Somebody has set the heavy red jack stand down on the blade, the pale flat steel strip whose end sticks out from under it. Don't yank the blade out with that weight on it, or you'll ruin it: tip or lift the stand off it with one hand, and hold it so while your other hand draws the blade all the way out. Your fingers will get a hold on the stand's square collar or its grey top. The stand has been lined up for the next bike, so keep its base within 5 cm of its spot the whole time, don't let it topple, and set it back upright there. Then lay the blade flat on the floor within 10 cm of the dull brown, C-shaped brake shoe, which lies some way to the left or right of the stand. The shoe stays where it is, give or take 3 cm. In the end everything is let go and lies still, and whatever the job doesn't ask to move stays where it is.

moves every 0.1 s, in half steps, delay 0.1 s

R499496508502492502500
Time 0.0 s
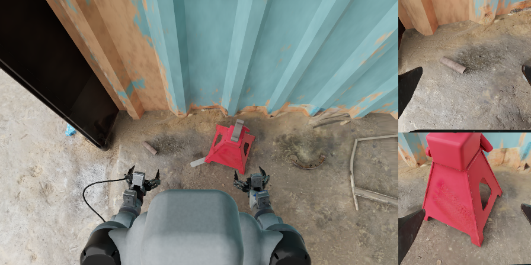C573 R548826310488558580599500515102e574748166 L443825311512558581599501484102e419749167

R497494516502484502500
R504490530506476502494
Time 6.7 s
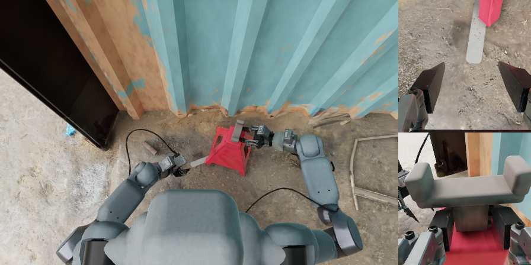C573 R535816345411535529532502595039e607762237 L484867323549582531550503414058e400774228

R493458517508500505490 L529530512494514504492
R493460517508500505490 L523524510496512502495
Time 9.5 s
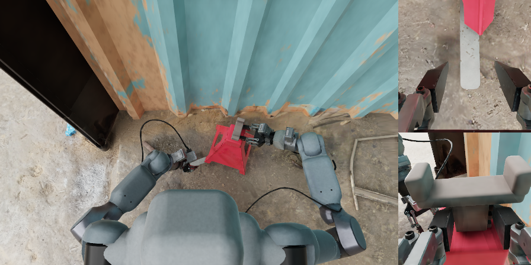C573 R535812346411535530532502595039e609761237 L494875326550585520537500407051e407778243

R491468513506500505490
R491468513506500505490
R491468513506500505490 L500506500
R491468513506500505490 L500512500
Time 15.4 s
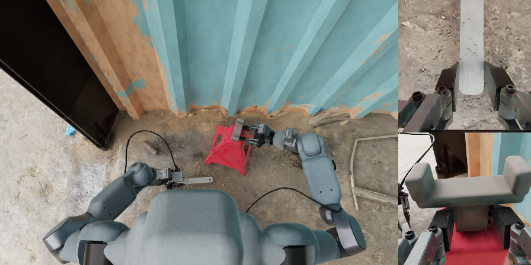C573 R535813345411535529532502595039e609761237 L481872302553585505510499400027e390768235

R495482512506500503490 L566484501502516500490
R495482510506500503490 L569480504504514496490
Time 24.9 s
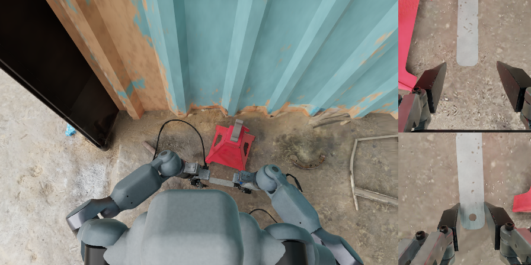C573 R546868297476597505519500598027e606762220 L509861301553584492486500401055e402774250

R579504510e513486485 L486458503
R579504510500504498490e511486487 L486458503
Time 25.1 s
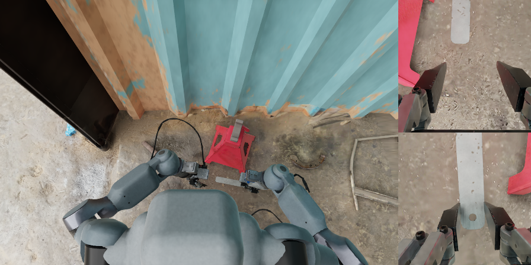C573 R554868298476597505519500598027e608760219 L507857301553584492486500401055e400773249

R579504508 L486458505
R579504508 L486458503
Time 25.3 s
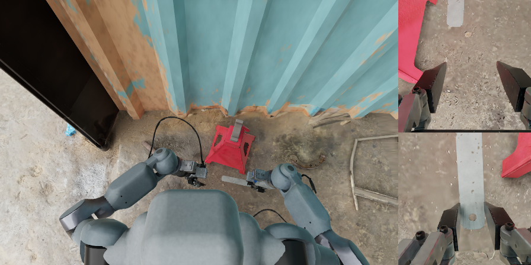C573 R561868298476597505521500598027e610758218 L506853302553584492486500401055e398772249

R581504507500504498490 L486458503
R579504508 L486460503
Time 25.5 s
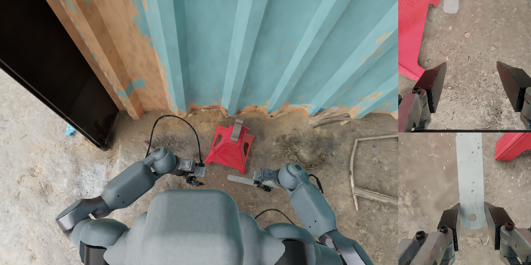C573 R568869299476597505521500598027e612756218 L504849302553584492486500401055e396770249

R579504510 L494476502e497500492
R581502507502504498490 L498492502e505506492
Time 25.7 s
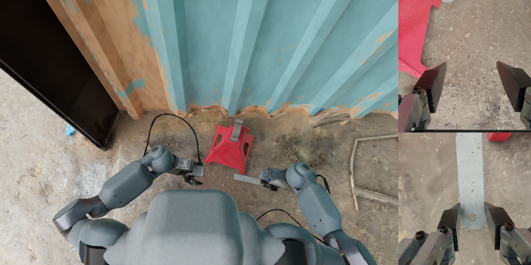C573 R575869300476597505522500598027e613755218 L503845302553584493486500401055e395770249

R581502507 L503500494
R579504506 L500500494
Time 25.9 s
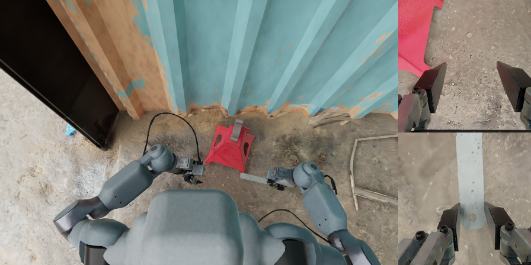C573 R582869301476597506523499597027e615753218 L503845303553584493486501401055e395770249

R579504508500504498490
R579502512
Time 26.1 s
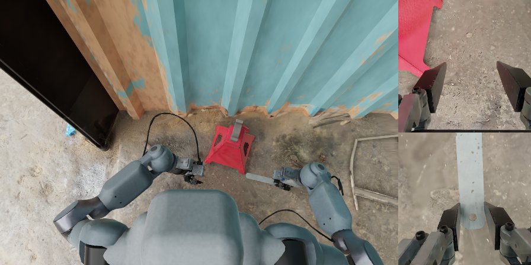C573 R589870301476597506524499597027e616751218 L503845303553584493486501401055e395770248

R579502512
R581504511500504498490
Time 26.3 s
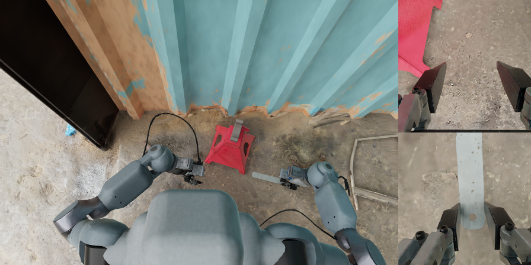C573 R597870302476597507524499597027e617750219 L503845302553584493486500401055e395770248

R581506509 Le509508491
R579510510 Le509508489
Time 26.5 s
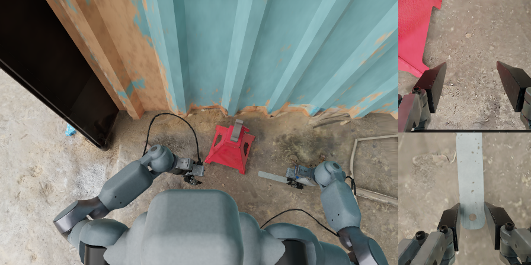C573 R604871302477597507525499597027e618750221 L502845302553584492485500401055e396770248

R579512510 L504500500
R577514508500504498490
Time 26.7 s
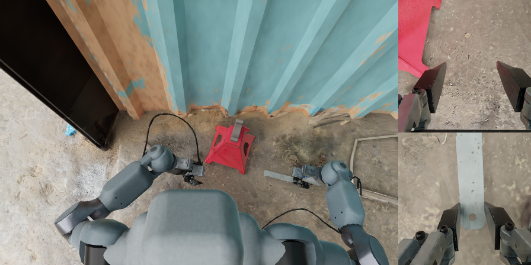C573 R611872304477597507526499597027e618750223 L503845302554584492485500401055e396771247

R577518504
R575520504
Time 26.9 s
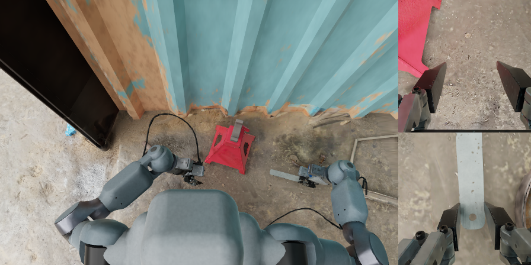C573 R618873305477597508527499596027e618751225 L503845302554584492485500401055e396771247

R568522502
R544514500
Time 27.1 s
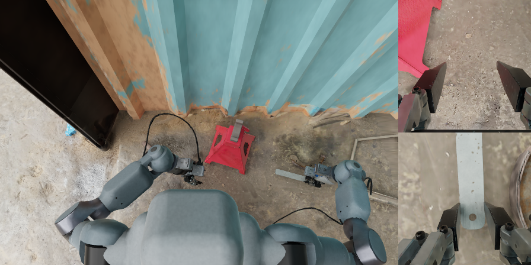C573 R625875305477597508527498596027e617752229 L503845302554584492485500401055e396771247

R536512499
R532512501 Le511508489
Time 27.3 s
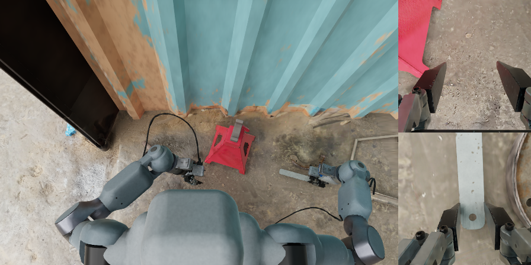C573 R629877305477597508527499596027e617752231 L503845302554584492485500401055e397771247

R534512501498502500490 Le511510489
R528510502
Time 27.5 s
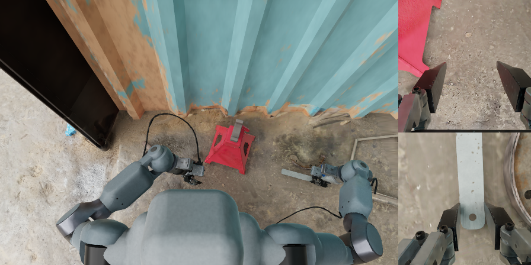C573 R632878306477597508527499596027e616753234 L503845302553584492485500401055e397772246

R524508500
R520506498
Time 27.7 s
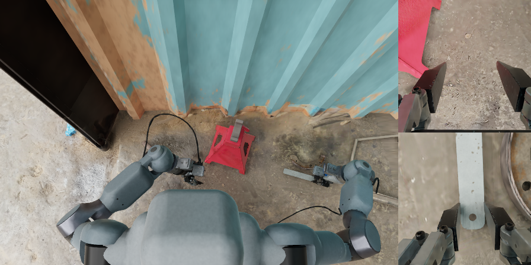C573 R635879306477597508528499596027e616754236 L503845302554584492485500401055e398772246

R516506499
R516504501
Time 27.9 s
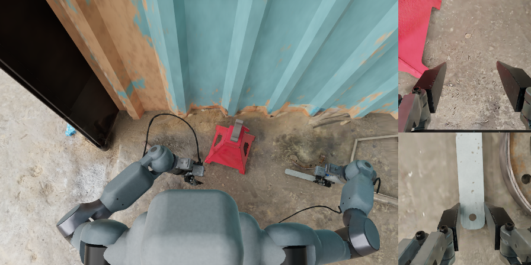C573 R637879306477597507528499596027e615754238 L503845302554584492485500401055e398772246

R516504501
R514504501 Le511508489
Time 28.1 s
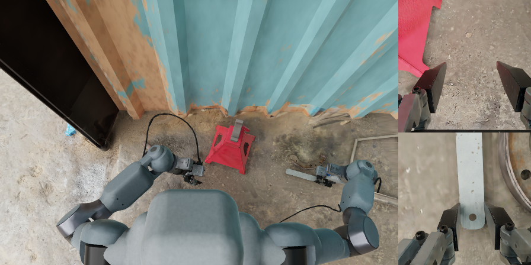C573 R638880306477597507528499596027e615754239 L503845302553584492485500401055e398772245

R508504501 Le509508491
hold
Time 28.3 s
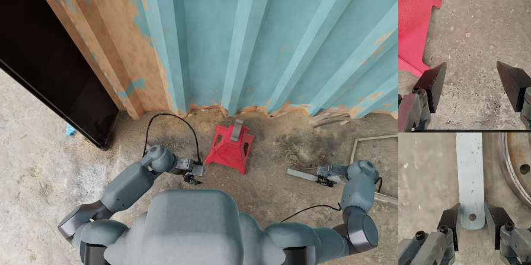C573 R639880306477597507528499596027e615754240 L503845302553584492485500401055e399773245

hold
hold
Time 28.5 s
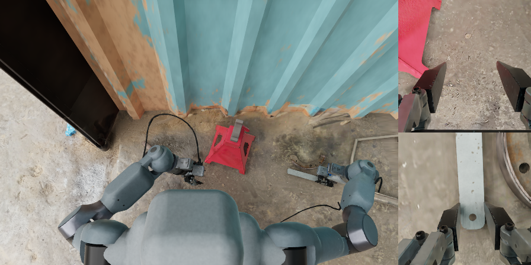C573 R639880306477597507528499596027e615755241 L503845302554584492485500401055e399773245

hold
hold
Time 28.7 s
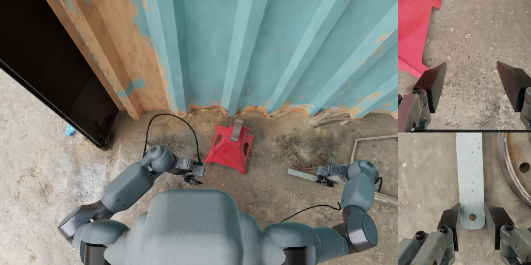C573 R639880306477597507528500596027e615755241 L503845302554584492485500401055e399773245

hold
hold
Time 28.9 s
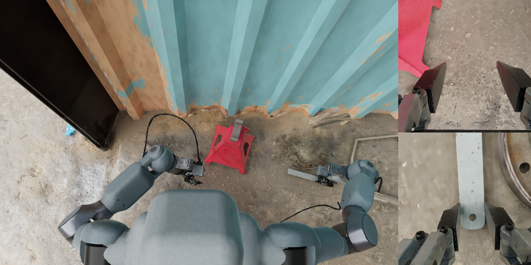C573 R639880306477597507528500596027e615755241 L503845302553584492485500401055e399773244

hold
R500504500
R500510500
R500510500
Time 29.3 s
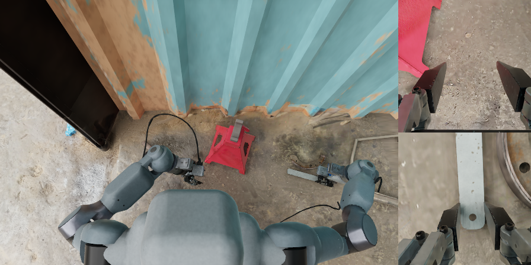C573 R639881306477597507528499596027e614755241 L503845302553584492485500401055e399773244

R500508498
R500508498
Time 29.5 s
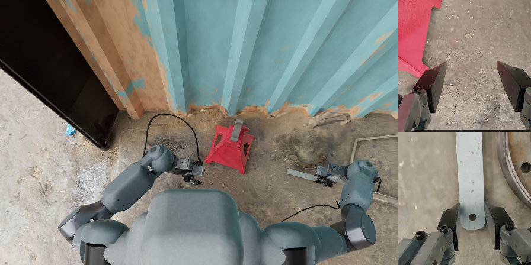C573 R639882306477597507528499596027e614755242 L503845302553584492485500401055e399773244

R500508498
R500508498
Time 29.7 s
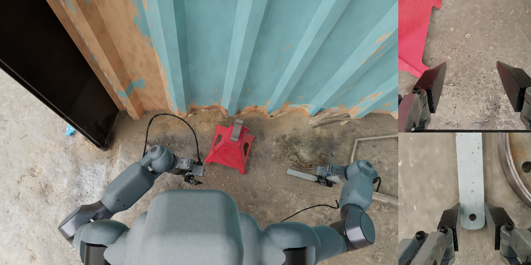C573 R639882306477597507528499596027e613756243 L503845302553584492485500401055e399773244

R502508498
R500508498
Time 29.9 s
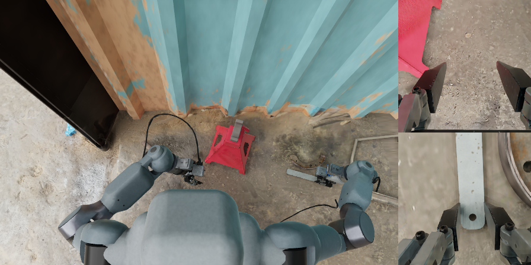C573 R639883306477597507528499596027e613756243 L503845302553584492485500401055e399773244

R500510498
R500500500
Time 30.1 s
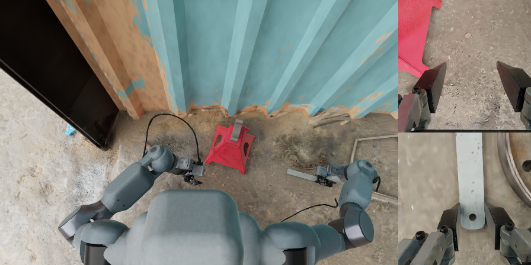C573 R640883307477597507527499596027e613756244 L503845302553584492485500401055e399773244

hold
R498500498
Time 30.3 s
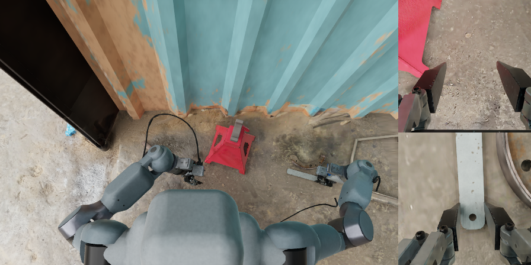C573 R640883307477597507528499596027e613756244 L503845302553584492485500401055e399773244

hold
R500498498500500500517
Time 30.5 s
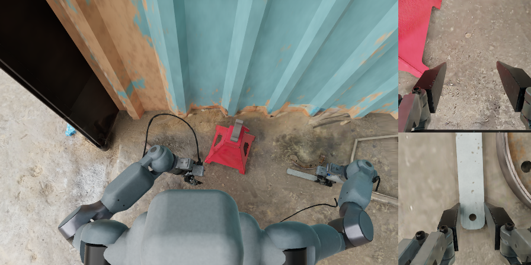C573 R640883307477597507528499596027e613756244 L503845302553584492485500401055e399773244

R502498498500500500517
R502498498500500500515
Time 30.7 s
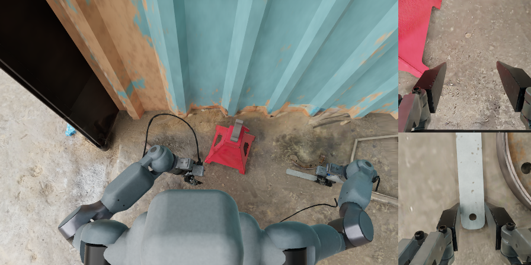C573 R639883307477597507527499596033e613756244 L503845302553584492485500401055e399773244

R504500496500500500505
R502486498
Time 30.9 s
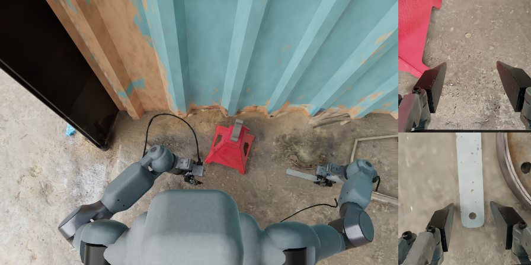C573 R639883307477597507527499596043e613756244 L503845302553584492485500401055e399773244

R502472500
R500452500
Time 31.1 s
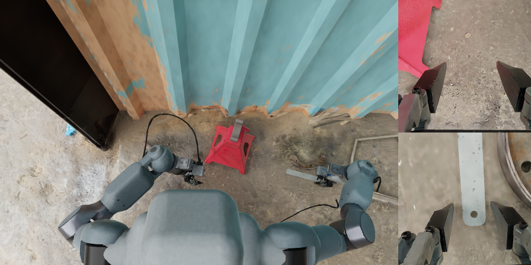C573 R640881306477597507528499596043e614755242 L503845302553584492485500401055e399773244

R496442496
R491430485
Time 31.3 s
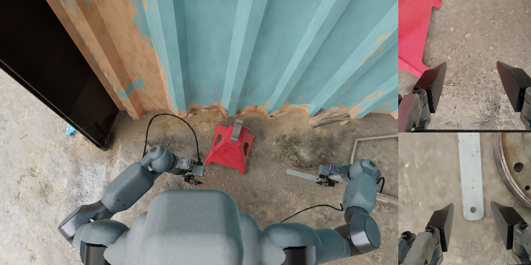C573 R640876306477597507528499596043e617752238 L503845302553584492485500401055e399773244

R486422473
R483416461
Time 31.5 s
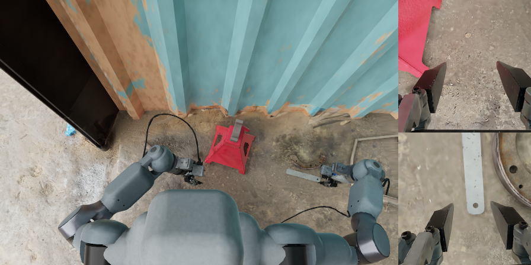C573 R640869304477597508529499596043e620747231 L503845302553584492485500401055e399773244

R480412457
R484448473
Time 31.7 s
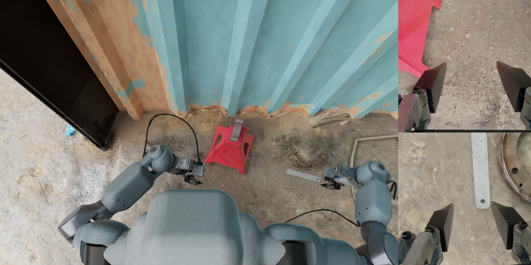C573 R639860300477597508529499596043e624740224 L503845302553584492485500401055e399773244

R491486493
R494502500
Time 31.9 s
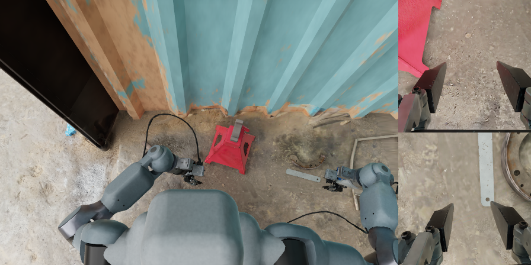C573 R638855298477597507528499596043e627735221 L503845302553584492485500401055e399773244

hold
hold
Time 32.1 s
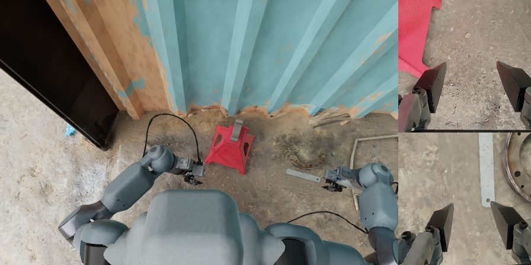C573 R637855298477597507527499596043e627735221 L503845302553584492485500401055e399773244

hold
hold
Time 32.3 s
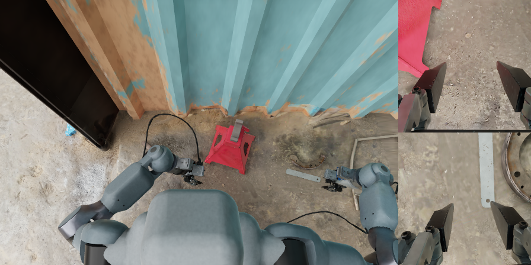C573 R637855298477597507527499596043e626735221 L503845302553584492485500401055e399773244

hold
hold
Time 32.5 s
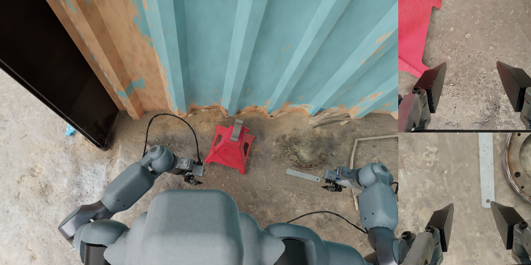C573 R637855298477597507527499596043e626735221 L503845302553584492485500401055e399773244

hold
hold
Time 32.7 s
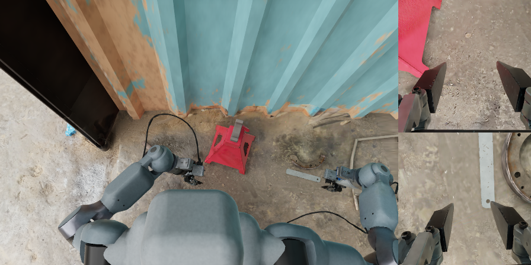C573 R637855298477597507527499596043e626735221 L503845302553584492485500401055e399773244

hold
hold
